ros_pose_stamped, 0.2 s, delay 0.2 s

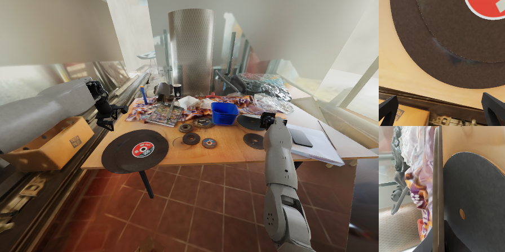R 859 -448 79, 87 -29 -39, -38 12 -92, 6. L 703 479 159, 17 3 -99, -97 -17 -17, 90. Base. Camera 154 58 532, 81 1 -58, 0 -100 -1
right_pose: {position: {x: 0.8594, y: -0.4481, z: 0.0794}, orientation: {x: -0.489, y: 0.676, z: -0.449, w: 0.319}}
right_gripper: {position: 0.0063}
left_pose: {position: {x: 0.7032, y: 0.4792, z: 0.1586}, orientation: {x: -0.763, y: 0.641, z: -0.057, w: 0.065}}
left_gripper: {position: 0.0898}
base: {forward: 0.0000, left: 0.0000, turn_left: 0.000}

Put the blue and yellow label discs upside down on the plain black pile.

right_pose: {position: {x: 0.8616, y: -0.4511, z: 0.0950}, orientation: {x: -0.482, y: 0.671, z: -0.459, w: 0.327}}
right_gripper: {position: 0.0000}
left_pose: {position: {x: 0.7031, y: 0.4790, z: 0.1588}, orientation: {x: -0.763, y: 0.641, z: -0.057, w: 0.065}}
left_gripper: {position: 0.0891}
